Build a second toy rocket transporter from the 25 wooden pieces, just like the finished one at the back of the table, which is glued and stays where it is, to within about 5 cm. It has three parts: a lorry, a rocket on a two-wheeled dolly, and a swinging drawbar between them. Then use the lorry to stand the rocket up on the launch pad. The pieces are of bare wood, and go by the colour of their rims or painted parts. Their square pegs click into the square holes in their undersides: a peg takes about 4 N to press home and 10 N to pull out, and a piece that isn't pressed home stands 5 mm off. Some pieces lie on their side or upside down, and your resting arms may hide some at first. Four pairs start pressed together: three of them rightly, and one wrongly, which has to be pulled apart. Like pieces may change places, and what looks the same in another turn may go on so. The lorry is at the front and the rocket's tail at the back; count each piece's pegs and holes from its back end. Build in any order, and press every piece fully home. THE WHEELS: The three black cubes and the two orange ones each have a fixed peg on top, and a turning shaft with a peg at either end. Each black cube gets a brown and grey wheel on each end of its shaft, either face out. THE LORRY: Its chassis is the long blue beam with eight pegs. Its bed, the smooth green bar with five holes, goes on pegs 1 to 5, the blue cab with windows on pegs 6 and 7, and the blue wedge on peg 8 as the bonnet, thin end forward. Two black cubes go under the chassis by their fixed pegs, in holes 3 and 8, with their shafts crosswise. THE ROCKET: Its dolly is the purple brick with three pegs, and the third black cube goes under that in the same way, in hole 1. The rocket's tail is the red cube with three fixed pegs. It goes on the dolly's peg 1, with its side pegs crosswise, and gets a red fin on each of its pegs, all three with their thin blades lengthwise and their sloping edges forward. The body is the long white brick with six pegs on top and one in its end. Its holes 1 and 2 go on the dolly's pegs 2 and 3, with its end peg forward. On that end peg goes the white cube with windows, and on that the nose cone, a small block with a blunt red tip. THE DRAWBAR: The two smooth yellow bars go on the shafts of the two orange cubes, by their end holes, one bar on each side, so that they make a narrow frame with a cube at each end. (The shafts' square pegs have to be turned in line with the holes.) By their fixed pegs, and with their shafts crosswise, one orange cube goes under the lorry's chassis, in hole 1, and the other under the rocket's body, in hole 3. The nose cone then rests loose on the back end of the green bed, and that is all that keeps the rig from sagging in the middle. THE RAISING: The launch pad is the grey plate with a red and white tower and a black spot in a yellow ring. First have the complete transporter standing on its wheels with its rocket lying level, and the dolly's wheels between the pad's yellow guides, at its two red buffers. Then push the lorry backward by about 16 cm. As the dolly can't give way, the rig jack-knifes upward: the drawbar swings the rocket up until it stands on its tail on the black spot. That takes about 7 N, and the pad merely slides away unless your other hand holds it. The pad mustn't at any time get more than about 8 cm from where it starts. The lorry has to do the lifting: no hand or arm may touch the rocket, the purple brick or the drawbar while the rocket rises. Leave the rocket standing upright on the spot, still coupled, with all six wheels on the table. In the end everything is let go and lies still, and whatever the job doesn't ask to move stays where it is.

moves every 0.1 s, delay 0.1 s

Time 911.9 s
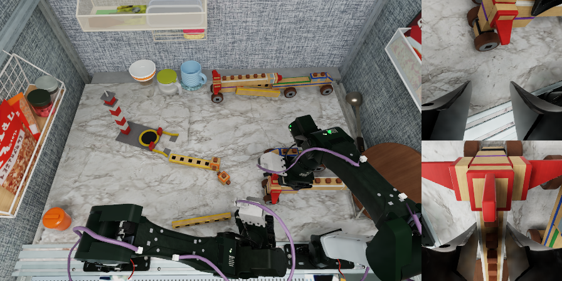C558 R561690328475597501501500600032 L536690302540540582590465473048

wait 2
R499500502
R500500503
R500499503
R500499502
hold
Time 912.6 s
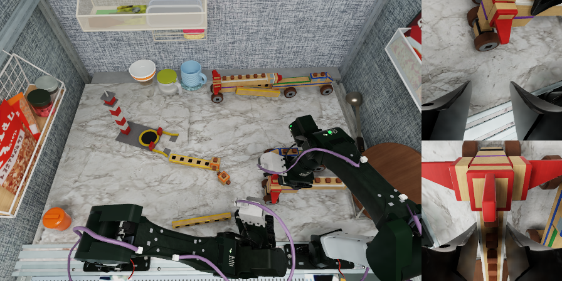C558 R561690329474597502501499600032 L536690302540540582590465473048

hold
R499500502
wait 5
R500502501499499499490
R500504501497499499490
R500505500497499499490
R500505500497499499490
hold
hold
hold
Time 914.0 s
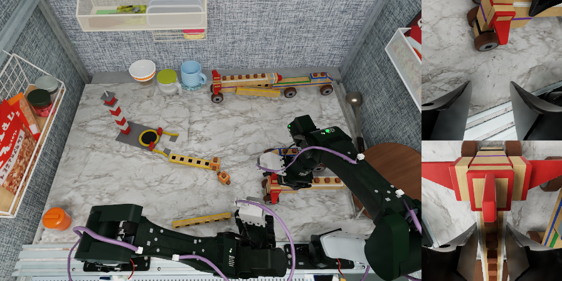C558 R561691329475597499500501600032 L536690302540540582590465473048

hold
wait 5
R503503497499500498490
R505508495498500497490
R508512493497501495490
R511516491496501494490
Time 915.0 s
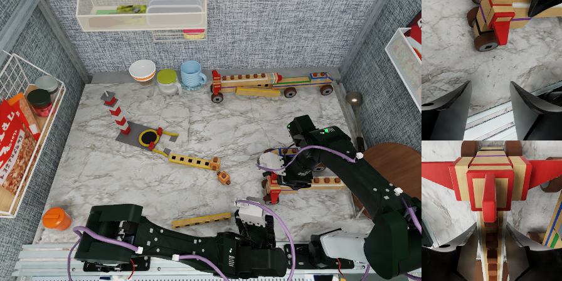C558 R561692329475597498500502600032 L536690302540540582590465473048

R513519489495501492490
R516522487494501491490
R515519488494501491490
R514515489495501492490
R511512489495501493490
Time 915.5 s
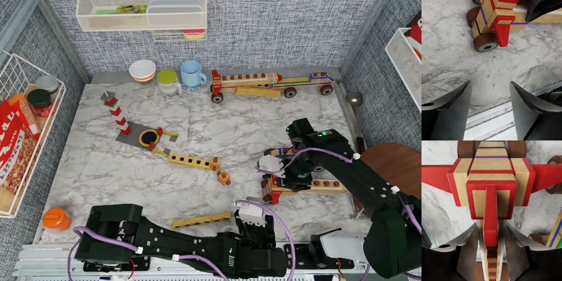C558 R562695329477597498500502600032 L536690302540540582590465473048

R511511489495501494490
R506504492497501497490
R502498496499501499490
R497492500502500502490
R492486504504500505490
R493487504503500505490
R494487504504500504490
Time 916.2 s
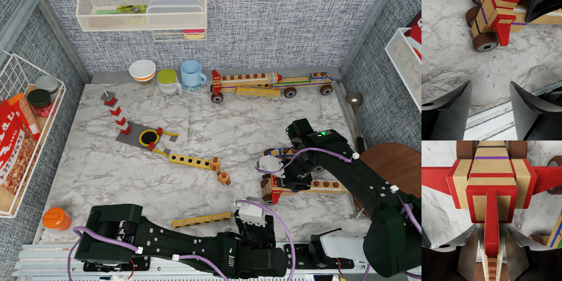C558 R562695329476597498500502600032 L536690302540540582590465473048

R495489503503500503490
R497491501503500502490
R498491501503500502490
R498491501503501502490
R498491501503501502490
R498491501503500502490
R498491501
R498492501
R498492501
R498492501
R498492501
R498492501
R498492501
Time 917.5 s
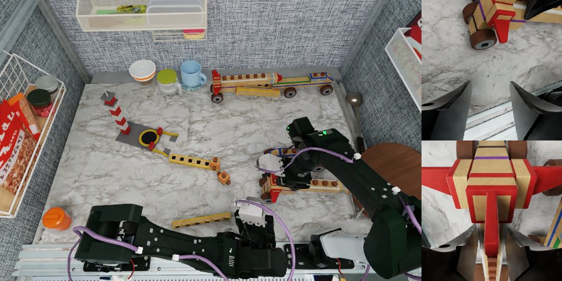C558 R561694329474597499500500600032 L536690302540540582590465473048

R498494501
R499497502
hold
hold
hold
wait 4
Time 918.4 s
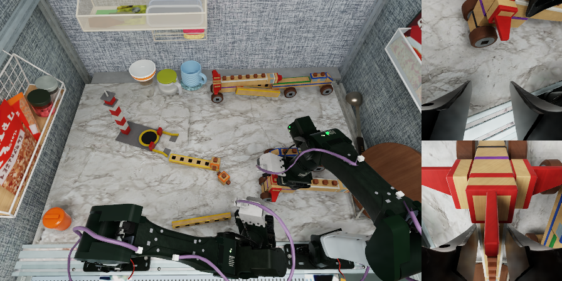C558 R560692329473596501500499600032 L536690302540540582590465473048

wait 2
R499487501
R499474503
R493462518500500501490
R488459530
R485469535496500501490
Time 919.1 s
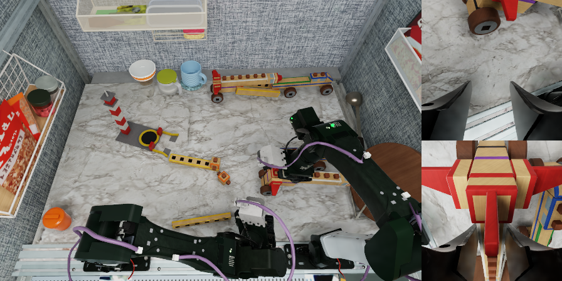C558 R559682334472596504500496600032 L536690302540540582590465473048

R485479535495500501490
R487487529495500502490
R487491529495500502490
R486493531496500502490
R485495534497500502490
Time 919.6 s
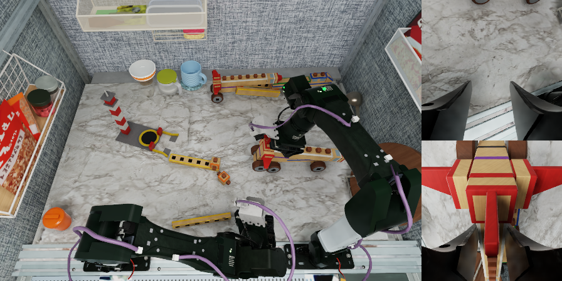C558 R553673350470595503499497600032 L536690302540540582590465473048

R484500536497500502490
R484504536497500502490
R484506536497500503490
R483510536497500503490
R483513535498500503490
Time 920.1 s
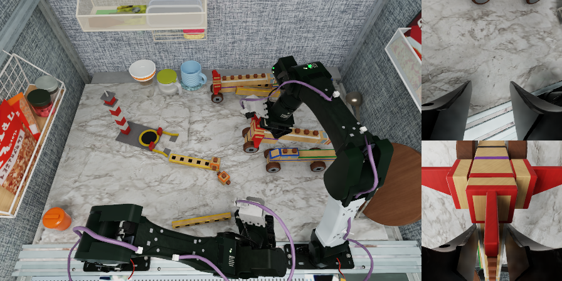C558 R547672366467594502499498600032 L536690302540540582590465473048

R483515534498500503490
R484521532498500503490
R483524531498500503490
R485525527498500503490
R486525524498500503490
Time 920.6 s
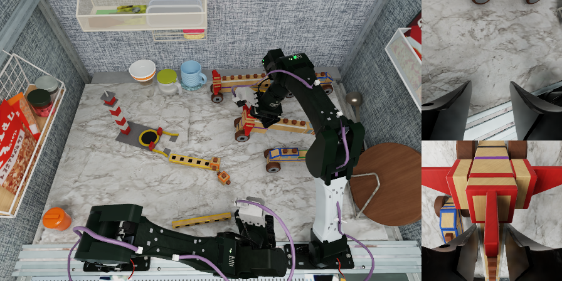C558 R541679381465594501499499600032 L536690302540540582590465473048

R487523519499500503490
R488520516
R491513511
R492512510
R492511508
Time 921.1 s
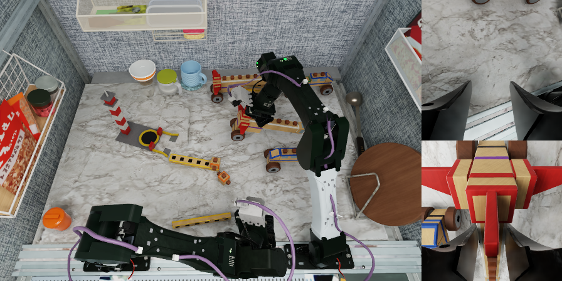C558 R539687387464593498499501600032 L536690302540540582590465473048

R492513507
R493515505
R494519502
R495521500
R495521499
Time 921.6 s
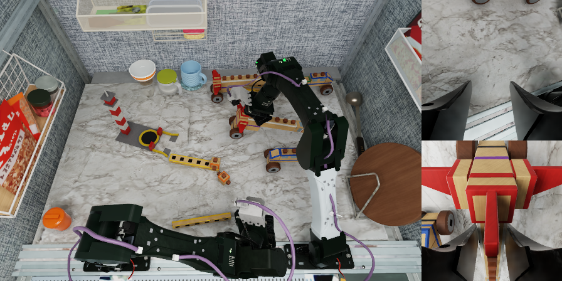C558 R538689389463593501499498600032 L536690302540540582590465473048

R495519499
R495515499
R495512499
R495509499
R495508498
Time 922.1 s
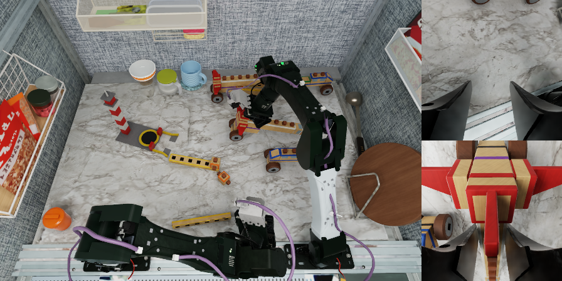C558 R538692389463593501499499600032 L536690302540540582590465473048

R495508498
R495508497
R495508497
R495508497
R495508497
R495508497
R496508497
R496508497
R496505498
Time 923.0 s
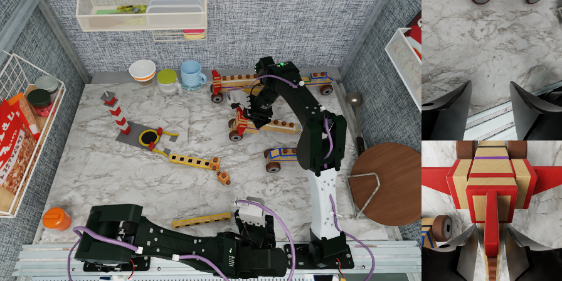C558 R538693389463593500499499600032 L536690302540540582590465473048

R497503499
R497502499
R497502499
R497502498
R497502498
R498502498
R498502498
R498502498
R498502498
R498502498
R498502498
R498501499
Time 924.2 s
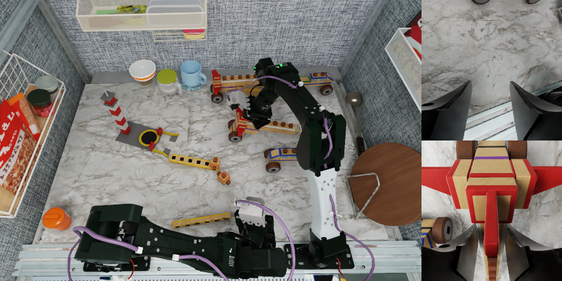C558 R537694389462593500498499600032 L536690302540540582590465473048

R498501499
R498501499
R498501499
R498501499
R499501499
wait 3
R499505499
R499508499
R499508499
R499506500
R498505502
R498504501
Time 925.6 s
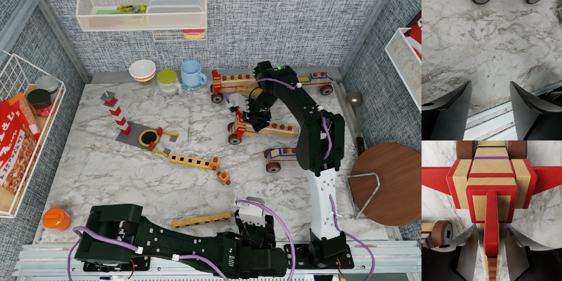C558 R537697388462593499498501600032 L536690302540540582590465473048

R499503501
R499503501
R501502500
R501502500
R501502501
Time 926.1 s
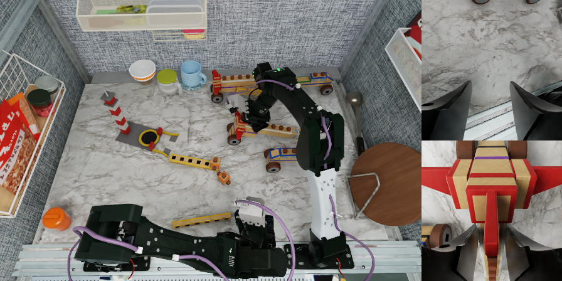C558 R536698388461592499498500600032 L536690302540540582590465473048

R501502501
R501502501
R501502501
R501502501
R501502501
R501502501
R501502501
R501502501
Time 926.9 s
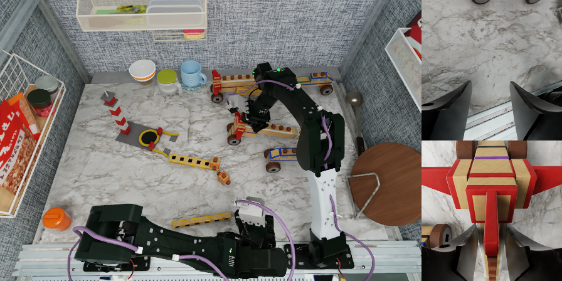C558 R536698388461592499498500600032 L536690302540540582590465473049

R501502501
R501502501
R501502501500500500518
R501502501500500500518
R501502501500500500517
hold
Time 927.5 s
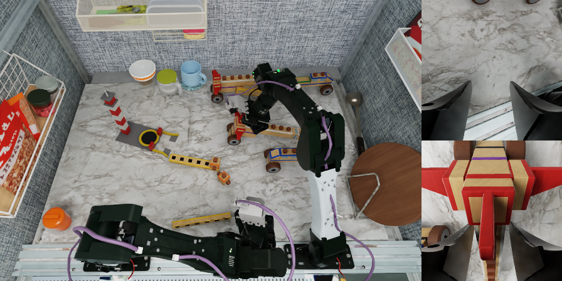C558 R536699389461592500498499600048 L536690302540540582590465473049

R502499498
R502499497
R502499497
R504485496 L488497505499500504500
R506471496 L476493511498499509500
R502460488500504499505 L464491516496500513500
R499456480502508498505 L455491521494500517500
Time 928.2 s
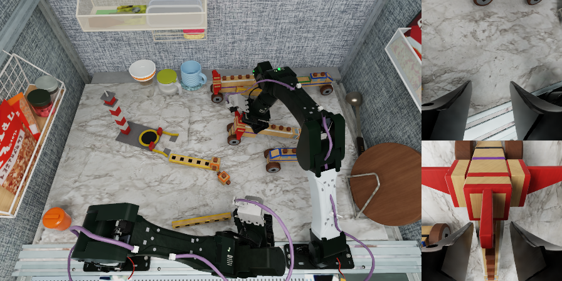C558 R536695389461592501498498600049 L534688303539540582590466473049

R499466475500508497500 L459498518495501517500
R495470472502510497500 L457503516494502520500
R492476474505511498500 L455508513493503522500
R494486474505512497500 L454508514492504522500
R492489480507513498500 L451504516492504521500
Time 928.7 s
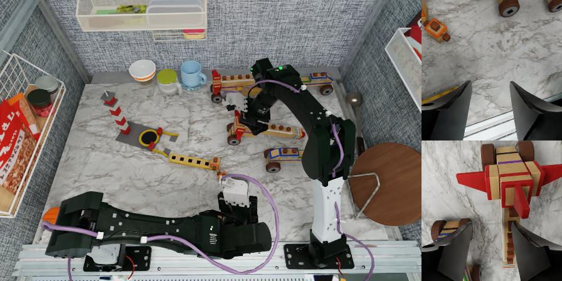C558 R534688379463593503507499600053 L521681311532549581594476477049

R490489487509514500500 L450502515491505520500
R490490487510515501500 L450502515491506520500
R490491487510515502500 L449503514490506519500
R489491488511515503500 L450503514490507519500
R488491489511515503500 L450504513489508518500
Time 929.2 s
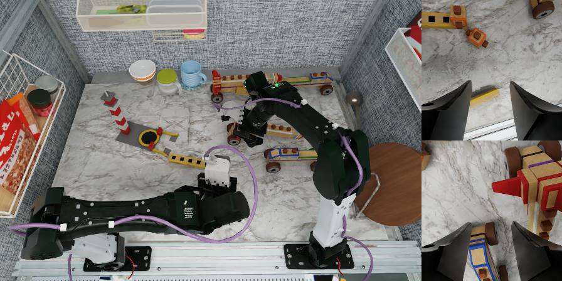C558 R530688368465593513522495597053 L503676321524560576597488479049

R492491496509512503500 L464507506491508515500
R491492496509513504500 L465507505491508514500
R491493495510514505500 L465506505490509513500
R490496488509515505500 L459504509489509513500
R490492493509511505500 L466504507491507511500
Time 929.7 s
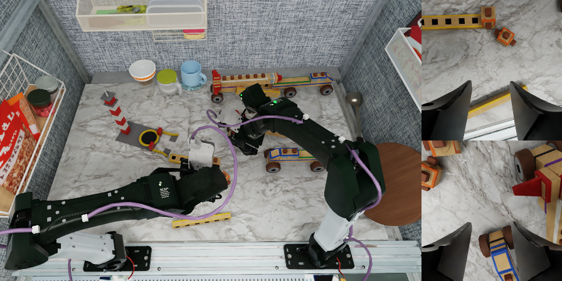C558 R527690361464591520534492594053 L491673326521567571597495476049

R488491496510512506500 L468503505492509510500
R489493496510513508500 L469504504491511510500
R488497489509515508500 L463502509490511509500
R485497485509516511500 L458498513490510508500
R482496486510518513500 L460496511490511507500
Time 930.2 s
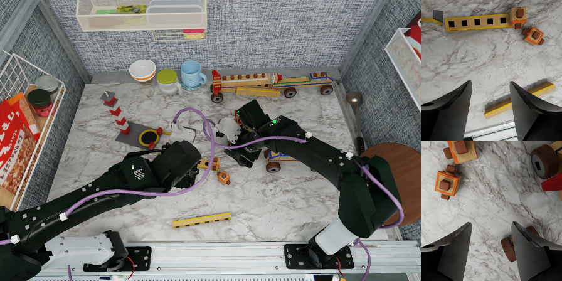C558 R523692353462588528545491589053 L476670332517573566597500474049

R484495492510516512500 L472498506491512506500
R484496493510517513500 L476495506492513504500
R483498494510517515500 L478490508493513501500
R483501492509517515500 L477487510494512500500
R483501493508516516500 L479485511496512499500
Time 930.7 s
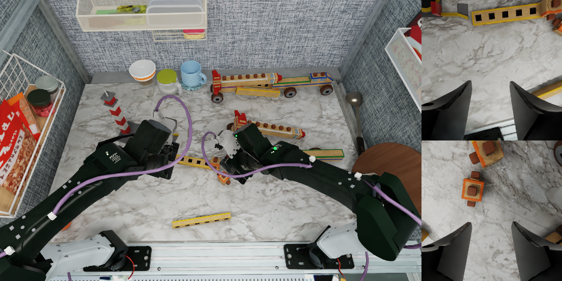C558 R518697341457582538560495580053 L459669338515579559596504471049

R485494503508513513500 L491489505497512499500
R487494506508512512500 L494492504497512498500
R488493507508510511500 L495493504497511498500
R490493506507509510500 L496492504498509497500
R491495507507507508500 L500496504499508497500
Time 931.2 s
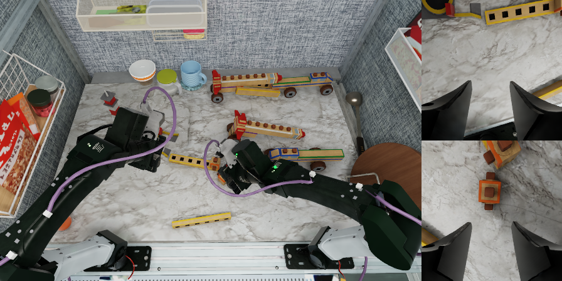C558 R515700337453577543567499574053 L453667341518581556594503466049

R492494510507506507500 L505502502499507497500
R492495510507506506500 L506505501499506497500
R493495509506505505500 L505506502499505498500
R493496511506504504500 L505506502499505498500
R494498512506504504500 L506504503499504498500
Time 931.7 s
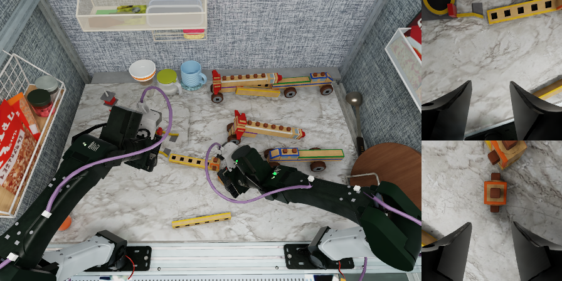C558 R513701336451574546570502571053 L452668341519581555593503463049

R495501512506503503500 L507503503499504497500
R496502512505503502500 L507503503499504497500
R497501511504503501500 L507503503499503497500
R497499511504503501500 L506503503499503497500
R498497510504503501500 L506503503499503497500
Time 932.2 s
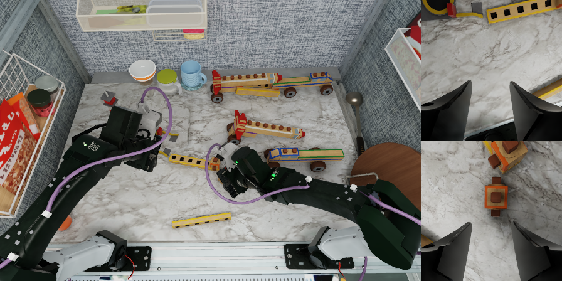C558 R512703337450573547571503571053 L452668341520581555592503462049

R498497510504503501500 L506503503499503497500
R498497510504503501500 L506503503499503497500
R498497510504503500500 L507503503499503497500
R498498510504503500500 L507503503499503497500
R498497510504502500500 L506503503499503498500
R498497510504502501500 L505504503499503499500
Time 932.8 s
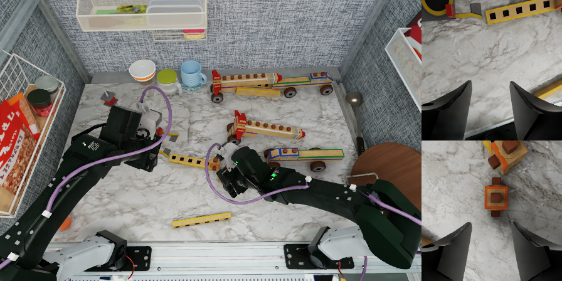C558 R512703337450573547571503571053 L452668341521581555592502462049

R498496510505502501500 L505504503499503499500
R498496510505502501500 L505504503
R498496509504502501500 L505504503
R499497509504502500500 L505504503
R499497509504502500500 L504504502
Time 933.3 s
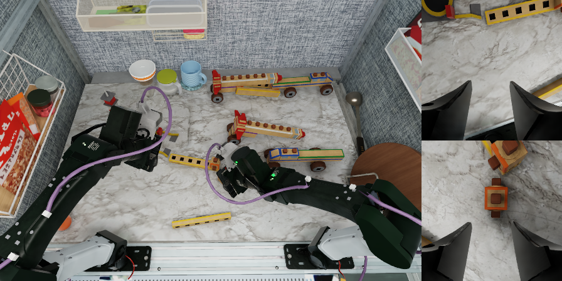C558 R512703337450572547571503571053 L452668341521581555592502461049

R499497509504502500500 L504504502
R499497509504502500500 L503504502
R499497509504502500500 L502503501
R499497509504502500500 L502503501
R499497507503502500500 L501502501
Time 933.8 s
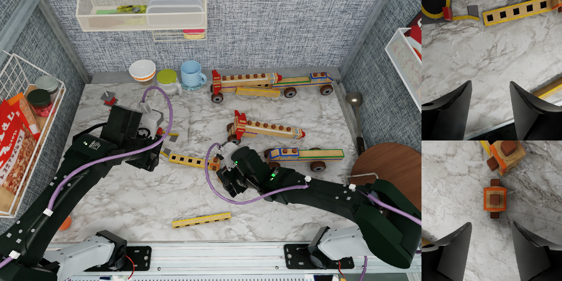C558 R512703338450572549571502570053 L453668341523581554592501460049

R499497505 L501502501
R499497504 L501502501
R498497503 L501502501
R498497503 L501502501
R498497503 L501502501
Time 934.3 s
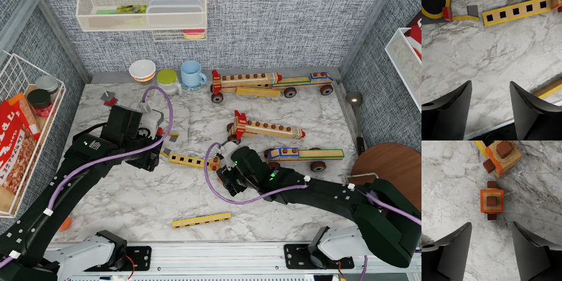C558 R512703338451571550572501569053 L453668341523581554591501460049

R498497503
R498497503
R498497503
R498497503
R498497502
R498497502
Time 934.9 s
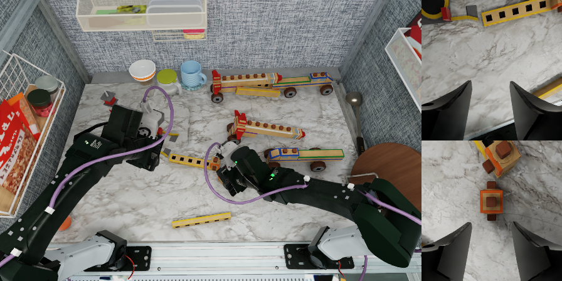C558 R512703339451571550572501569053 L453669342523581553591501459049

R496504504
R495511505
R495512505
R496513504
R497511503
R498512502
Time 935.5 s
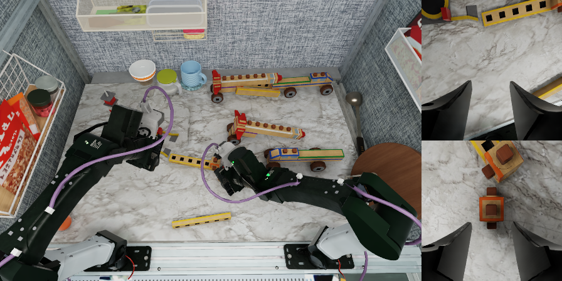C558 R510706341451571551572501569053 L453669342523581553591501459049

R500513500500500501500
R501513499
R501513499
R501513500
R501510499
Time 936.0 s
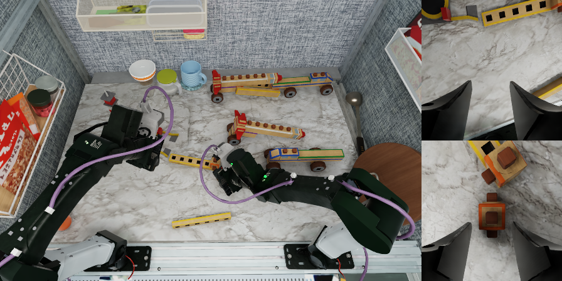C558 R509709342450570551572501569053 L453669342523581553591501459049

R502507498
R503505498
R503504497
R504505497
R505506496
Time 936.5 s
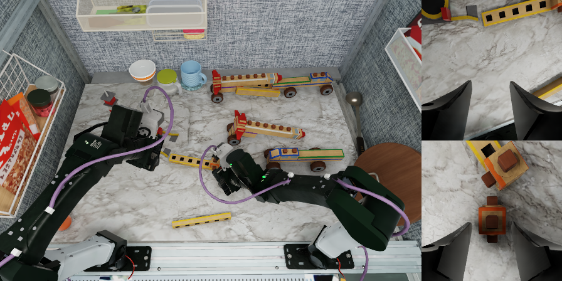C558 R508710342450569552572501569053 L453669342523581553591501459049

R505506496
R505506496
R505506496
R505506496
R504505496
R503503497
R503503497
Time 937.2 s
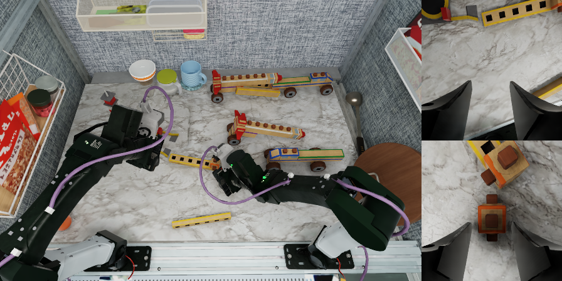C558 R509710342450569552572501569053 L453669342523581553591501459049

R503503498
R503503498
R503503497
R502503497
R502503497
R503503497
R503503498
R503503498
R503503497
R502503497
R502503497
R503503497
R503503498
R503503498
R503503497
R502503497
R502503497
R503503498
R503503498
R503503498
R502503497
R502503497
R502503497
R502503497499499499460
R502503497499499499460
R502503497499499499460
R502503497499499499469
R502502498499500499469
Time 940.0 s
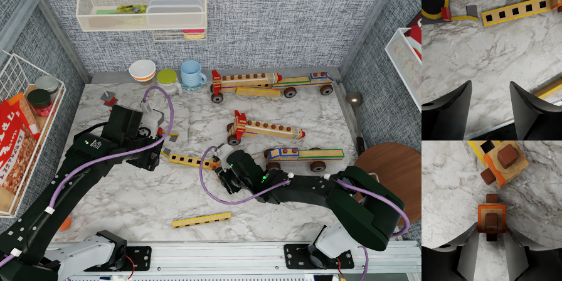C558 R509711342450569552572501569032 L453669342523581553591501459049

R502502497499499499469
R500488498500500500490 L503500503495504498532
R499474500 L506500506489508497532
R489462502506499505490 L509498508485512494524
R478452507512498510490 L514493509484515492500
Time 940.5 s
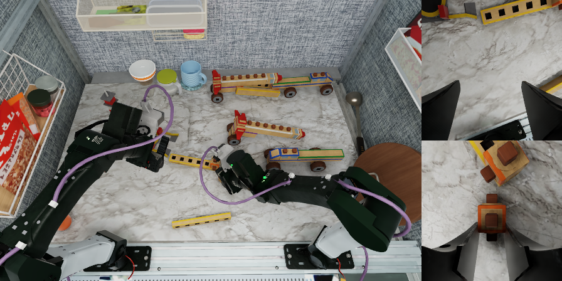C558 R510710341451570551572501569032 L453670343525584548591497458080

R468450512518498515490 L516490505484516488500
R463452514520498517490 L517488501483517486500
R462453516521498518490 L517489500483516484500
R464455516521499518490 L517490499482516483500
R467459515520499517490 L518490498483515481500
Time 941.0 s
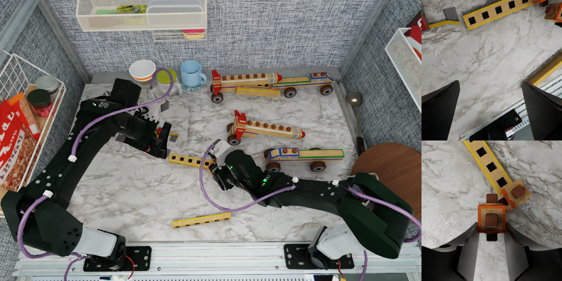C558 R499696344439551560570500572032 L457670350541588524582476448080

R469464513519500516490 L519488498483514479500
R471467512518500516490 L519487497484512477500
R471467511517500516490 L519486497485510476500
R472465511517500517490 L519485496487508476500
R473464510517500517490 L518484496489507476500
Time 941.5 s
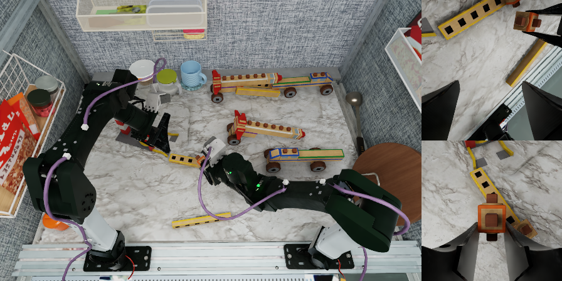C558 R490689347432532566569498572032 L460671354559581506570453447080

R475464509516500516490 L518483497491506477500
R477465508514501516490 L518482498492504478500
R479465507513501515490 L520486497494503482500
R480466507512501514490 L521489495495503486500
R484468506510500512490 L518490495497502489500
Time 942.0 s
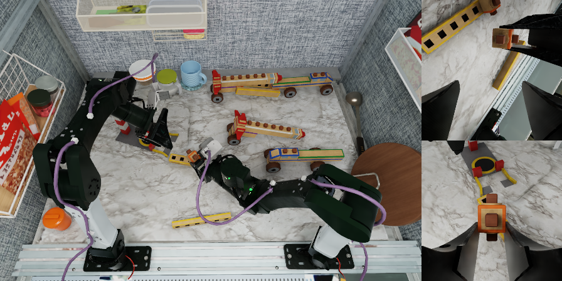C558 R483685349429515569569499572032 L464671355573568497558436450080

R485469506509500511490 L517493495497502491500
R485470506509500510490 L517497495497501493500
R485472505508500510490 L518499493496501494500
R487478504507500508490 L516498492496501494500
R489483503506500507490 L513494493496501494500
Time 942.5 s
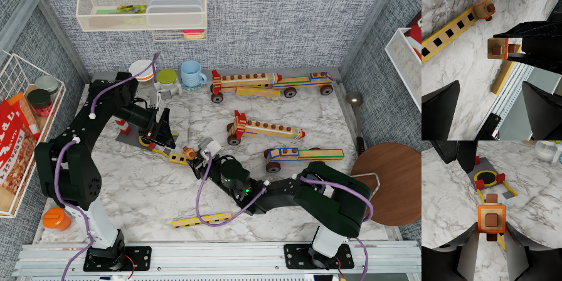C558 R480682350428506569569500572032 L466671355575566497555434449080

R490485503505500506490 L511492493496501495500
R491485502505500506490 L510491493496501495500
R492483501505500505490 L510491493496501495500
R492482501504500505490 L510491493496501495500
R493482501504500504490 L510491493496501495500
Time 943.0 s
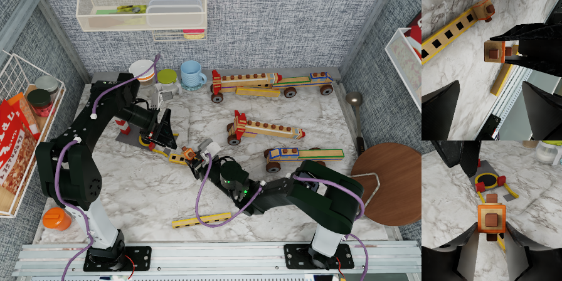C558 R479683351428503569569500572032 L467672355576565497555434449080

R493483501504500504490 L509491493496501495500
R493484501504500504490 L508492493497501496500
R493484501504500504490 L506493494497501497500
R494484501503500504490 L504495495497500498500
R493485501503500503490 L503495495497500498500
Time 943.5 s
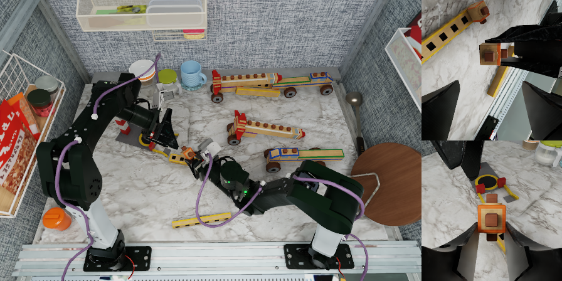C558 R479682351428502569569500572032 L468671355577563496553432449080

R493485501503500503490 L503495496498500498500
R493485501503500503490 L503495496
R494485501503500503490 L502496496
R494485501503500503490 L502496496
R494486501503500503490 L502496496
R494486501503500503490 L502496496
R494486501503500503490 L502496496
R494487501503500503490 L502496496
R495486501503500503490 L502497496
